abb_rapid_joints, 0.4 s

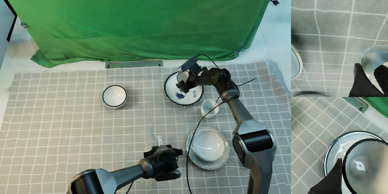R joints 11 127 -106 21 40 -44, 530 -114 114, 42 40 -82, 69 -72 1, 75. L joints -63 108 -69 26 50 97, 232 -5 53, 34 3 -94, -8 100 0, 24. Camera 30 37 971, 44 2 -90, 1 -100 -2
T_ROB_R: MoveAbsJ [11.4,126.9,-105.9,21.2,40.4,-44.3], vmax, fine, tool0;
T_ROB_R: g_MoveTo 74.6;
T_ROB_L: MoveAbsJ [-63.1,107.6,-69.3,25.9,49.9,97.2], vmax, fine, tool0;
T_ROB_L: g_MoveTo 24.2;

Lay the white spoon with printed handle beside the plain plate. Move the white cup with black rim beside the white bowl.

T_ROB_R: g_MoveTo 33.9;
T_ROB_L: MoveAbsJ [-64.8,110.9,-69.2,27.4,45.5,99.0], vmax, fine, tool0;
T_ROB_L: g_MoveTo 0.0;
